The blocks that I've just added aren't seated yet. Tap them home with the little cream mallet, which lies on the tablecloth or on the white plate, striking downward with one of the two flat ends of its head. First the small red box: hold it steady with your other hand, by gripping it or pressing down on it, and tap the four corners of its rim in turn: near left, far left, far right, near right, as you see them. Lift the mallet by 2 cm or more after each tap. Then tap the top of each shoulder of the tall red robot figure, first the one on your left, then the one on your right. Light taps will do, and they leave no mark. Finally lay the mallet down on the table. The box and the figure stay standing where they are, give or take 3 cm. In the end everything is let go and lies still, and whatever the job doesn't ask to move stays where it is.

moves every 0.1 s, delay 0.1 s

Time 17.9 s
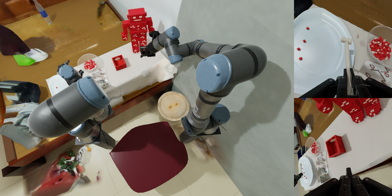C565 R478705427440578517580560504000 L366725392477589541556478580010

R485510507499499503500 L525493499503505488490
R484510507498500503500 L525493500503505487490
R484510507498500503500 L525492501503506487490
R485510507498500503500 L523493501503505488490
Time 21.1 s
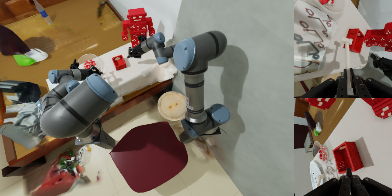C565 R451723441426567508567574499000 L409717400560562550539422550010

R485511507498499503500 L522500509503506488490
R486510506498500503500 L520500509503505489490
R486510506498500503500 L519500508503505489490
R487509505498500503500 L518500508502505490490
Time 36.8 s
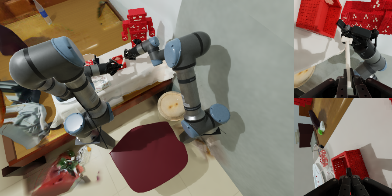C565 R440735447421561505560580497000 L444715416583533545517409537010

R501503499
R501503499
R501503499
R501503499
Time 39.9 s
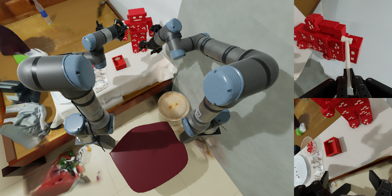C565 R486693425451584522587548510088 L457665457553533578496409541010

R517487489502500496500 L507494522500495500490
R517486489502500496500 L505496521500496500490
R518486489503500496500 L504497519500497500490
R518486488503500495500 L503499517500497500490
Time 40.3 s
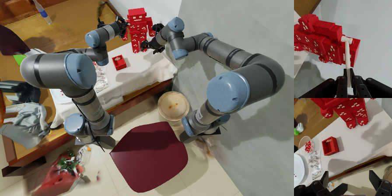C565 R490689423454585524589545511088 L458663462550533580495409540010

R519486488503500495500 L503500516
R519486488503500495500 L503500516500497500490
R519486488503501495500 L502500516
R519486488503501495500 L502500516499497499490
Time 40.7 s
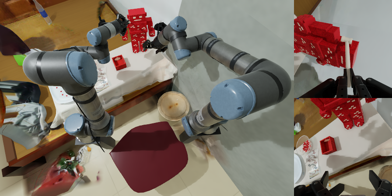C565 R494686420457587526590541512088 L459663466548533581494409540010

R517487490502501495500 L502500514
R517487490502500495500 L502501510
R517487490502500496500 L501501507
R517486489503500496500 L501501504
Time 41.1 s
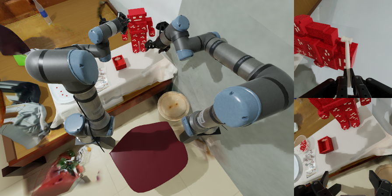C565 R498683418461588528592537513088 L459663469547533582493409541010

R518486489503500496500 L500501502
R518486488503500495500
R519486488503500495500
R519486488503500495500
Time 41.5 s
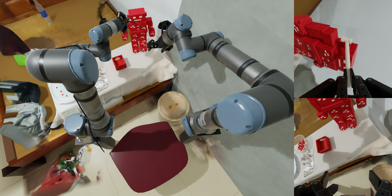C565 R502680416464588530593533514088 L459663469547533582493409541010

R517487489502500495500
R517488489502500495500
R517487489502500495500
R518486490503500495500
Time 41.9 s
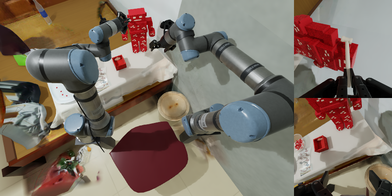C565 R506677413468589531595529514088 L459663469547533582492409541010

R518485490503500495500
R518485490503500496500
R518485489503500496500
R518485489503500496500
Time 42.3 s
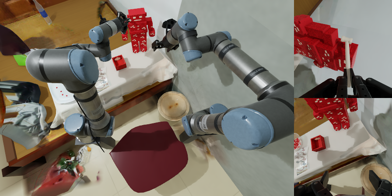C565 R510673411471590533596525515088 L459663469547533582492409541010

R517486490503500496500
R517487489503500495500
R517487489503500495500
R518487489502500495500
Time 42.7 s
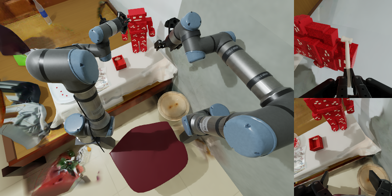C565 R514670409474590536596521515088 L459663469547533582492409541010

R518486489502500495500
R518485489503500495500
R518484489503500495500
R519484489503500495500
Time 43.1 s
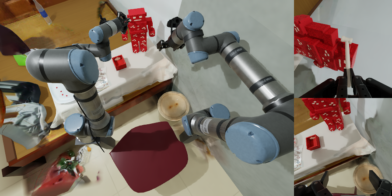C565 R519667406478590537597517516088 L459663469547533582492409541010

R517486490503500496500
R517486490503501496500
R517486490503501496500
R517486490503501496500
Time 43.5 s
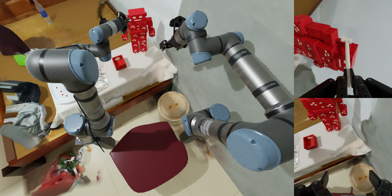C565 R523664404481590540598513516088 L459663469547533582492409541010

R517486490503500495500
R517486490503500495500
R516487490502500496500
R515487491502500496500
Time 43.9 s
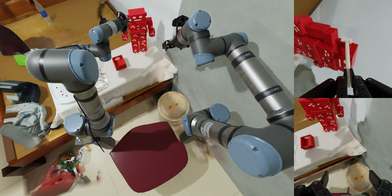C565 R527661402485590542598509516088 L459663469547533582493409541010

R514488491502500497500
R513489492502500497500
R511491493502500497500
R510492494502500497500
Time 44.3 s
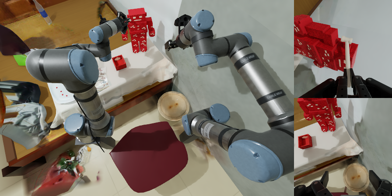C565 R530658400487589543599506516088 L459663469547533582493409541010

R509493495
R508493495
R507493495
R507494495501500498500
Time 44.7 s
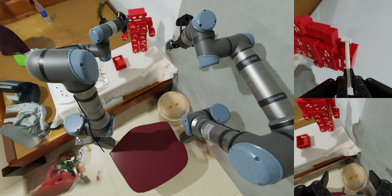C565 R532657399489589544599504516088 L459663469547533582493409541010

R506494496
R506495496
R505495496
R505496496501500499500
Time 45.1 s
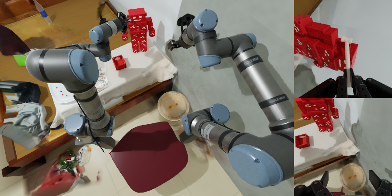C565 R533656398490589544599503516088 L459663469547533582493409541010

R504496497
R504496497
R504496497501500499500
R504497497
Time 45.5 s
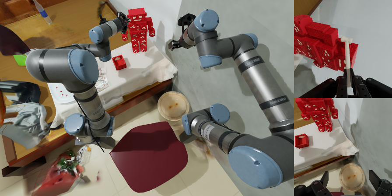C565 R534655398491589545599502516088 L459663469547533582493409541010

R504496497
R504497497
R503497498501500499500
R503497498
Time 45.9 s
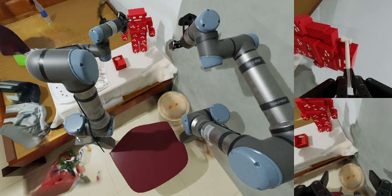C565 R535654397491589545599502516088 L459663469547533582493409541010

R503497498
R503496497
R503497497501500499500
R503497498
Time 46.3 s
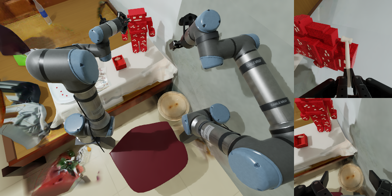C565 R535654397492589546599501516088 L459663469547533582493409541010

R502498498
R501498498
R501499498
hold
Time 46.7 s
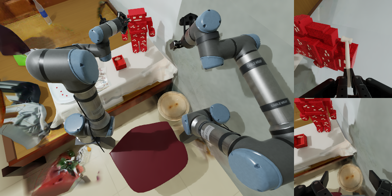C565 R536653397492588546599500516088 L459663469547533582493409541010

hold
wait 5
L500504500501500501491
L500509499
L500515500
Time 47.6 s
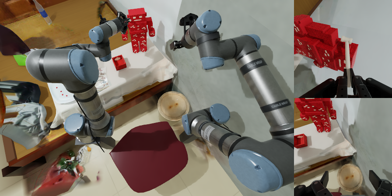C565 R536653396492588546599500516088 L459663469547533582493409541010

L501521500
L501524500
L501525500
L500525500
